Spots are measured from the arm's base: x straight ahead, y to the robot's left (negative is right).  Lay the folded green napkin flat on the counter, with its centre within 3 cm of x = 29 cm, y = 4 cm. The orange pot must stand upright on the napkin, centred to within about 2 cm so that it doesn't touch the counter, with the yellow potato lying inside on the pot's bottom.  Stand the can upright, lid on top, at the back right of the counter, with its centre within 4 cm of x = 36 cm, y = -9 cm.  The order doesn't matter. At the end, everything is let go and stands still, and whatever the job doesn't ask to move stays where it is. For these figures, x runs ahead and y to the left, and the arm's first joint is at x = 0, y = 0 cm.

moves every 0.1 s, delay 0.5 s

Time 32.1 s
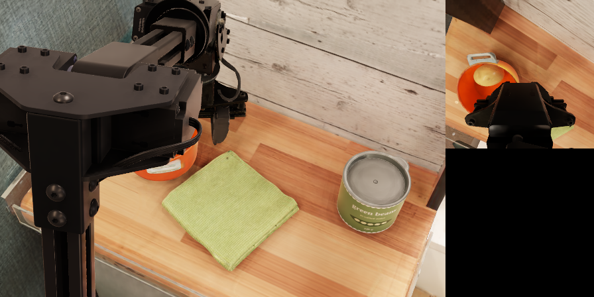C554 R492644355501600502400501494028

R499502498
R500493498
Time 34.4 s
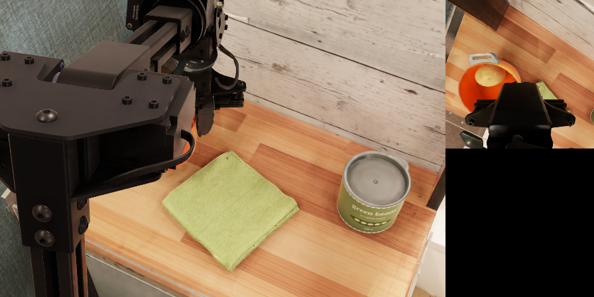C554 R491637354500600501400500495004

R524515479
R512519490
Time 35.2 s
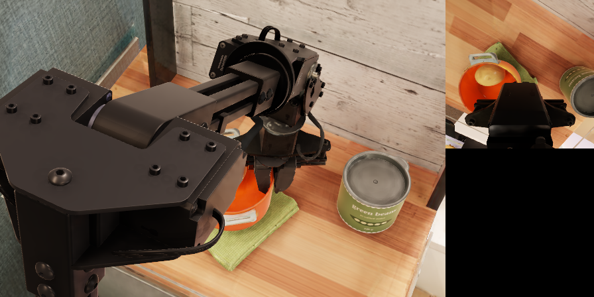C554 R510639338501600502400501497004

R500505499
R500505499
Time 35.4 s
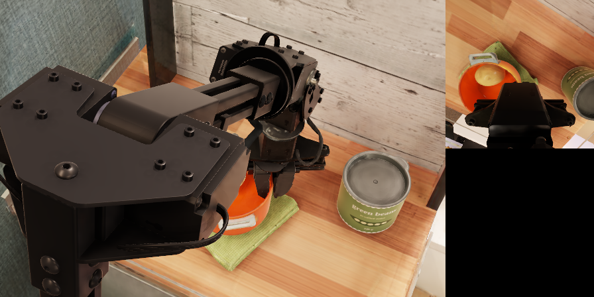C554 R510641337500600502400501496007

R501503500
R501502499
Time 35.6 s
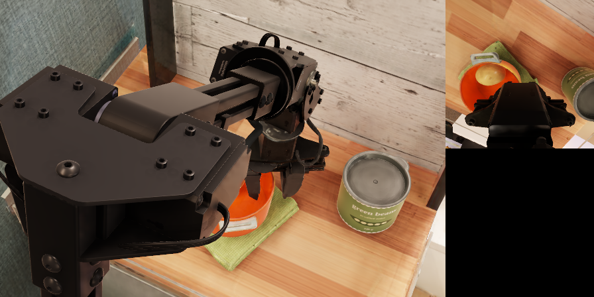C554 R510641337500600502400501496023

hold
hold
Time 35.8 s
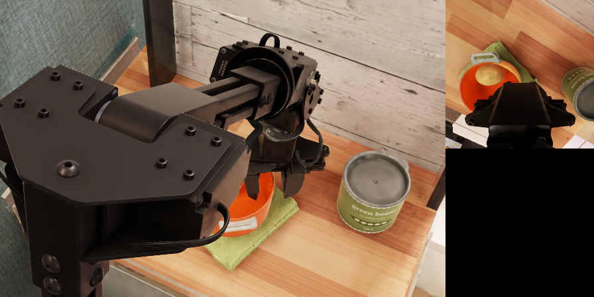C554 R510641337500600502400501496024

hold
hold
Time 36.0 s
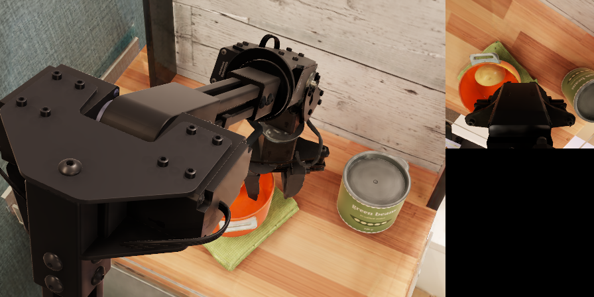C554 R510641337501600502400501495024

R501490502500500500505
R501481503500500500505
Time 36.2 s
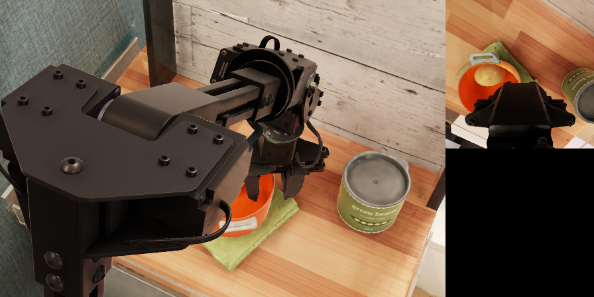C554 R510642337501600502400501495024

R501464502
R502449502
R502454501502500499521
R500466499502500499521
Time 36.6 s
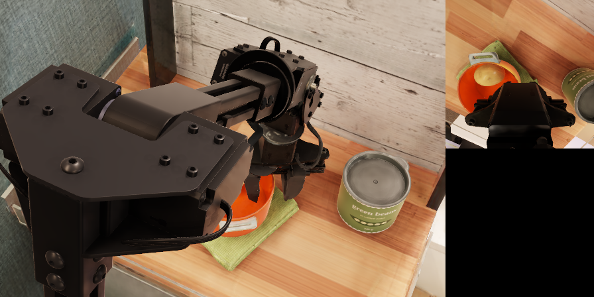C554 R510642337500600502400501495025

R499480498500501499511
R500486500
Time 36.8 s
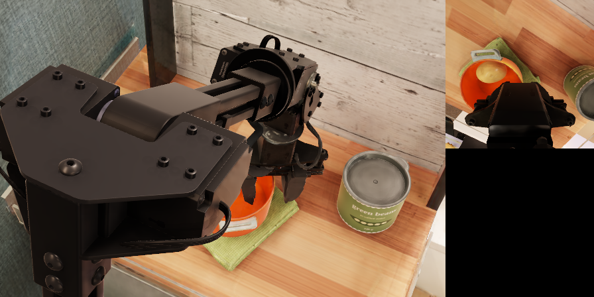C554 R510640336499600499400499495028

R500492499
R499494499
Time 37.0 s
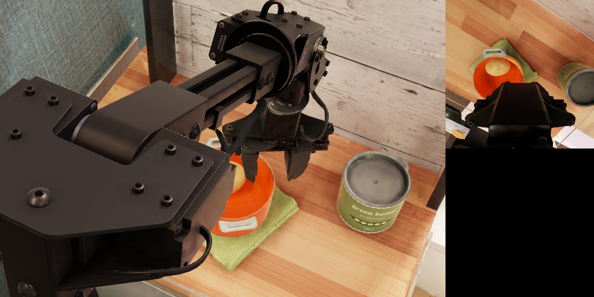C554 R510630337499600500400499494033

R500495499
R500495499
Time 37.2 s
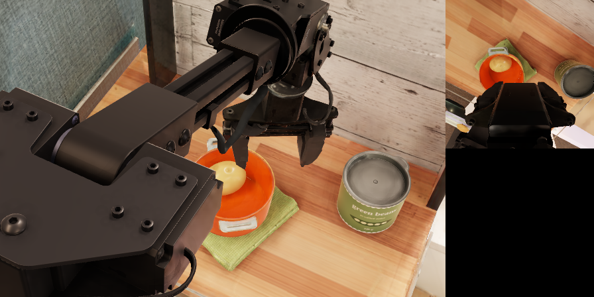C554 R510625337499600501400499494048

R499495500
R500495499
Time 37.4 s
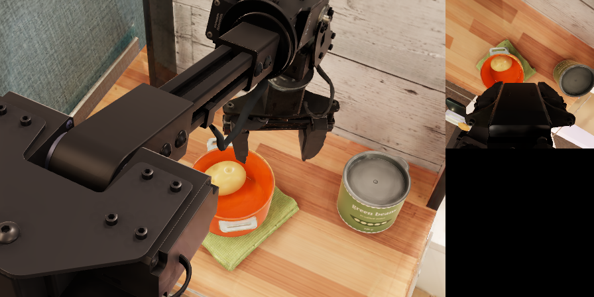C554 R510624337499600501400499494048

R500496500
hold
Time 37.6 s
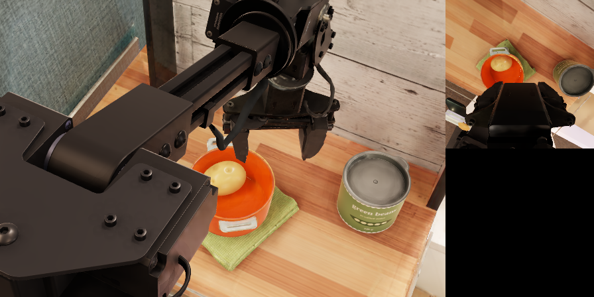C554 R510624337499600501400499494048

hold
hold
hold
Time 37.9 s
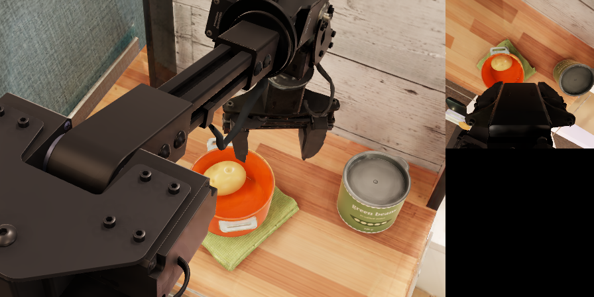C554 R510623337499600501400499494048

hold
hold
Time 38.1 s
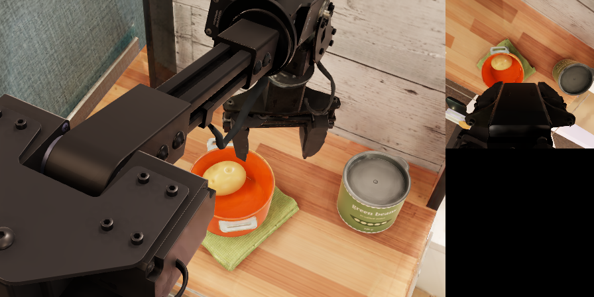C554 R510623337499600501400500494048

hold
hold
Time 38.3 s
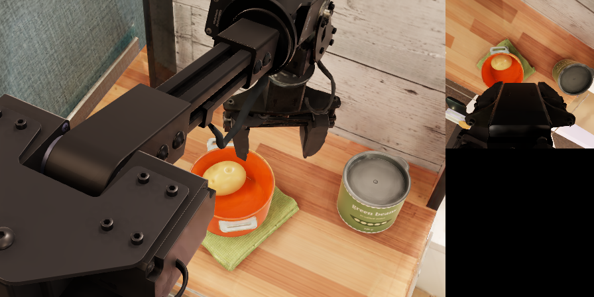C554 R510623337500600501400500494048

hold
hold
